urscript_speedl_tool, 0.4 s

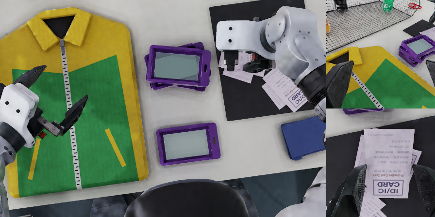R 150 947 246, -26 97 4, 5 -3 100, 52. L -160 847 169, 58 33 74, 81 -10 -58, 82. Camera 987, 0 99 15, 100 0 0

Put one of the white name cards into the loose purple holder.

speedl(in_tool([0.084, -0.128, -0.026, 0.07, 0.00, -0.14]), a=5) # right
rq_move(128) # right
speedl(in_tool([0.000, 0.000, 0.000, 0.00, 0.00, 0.00]), a=5) # left
rq_move(0) # left
